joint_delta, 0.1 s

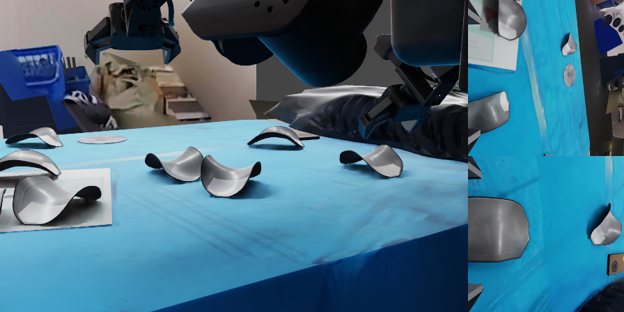R joints 46 -11 17 -145 -21 47 -39, 230 -160 80, 65 -10 -75, -11 -99 4, 107. L joints 25 18 30 -152 16 69 -29, 358 323 229, 79 -22 -57, -26 -97 0, 107. Camera -491 670 245, 82 -54 -19, -55 -84 0

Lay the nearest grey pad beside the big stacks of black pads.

R493501501512499495501500
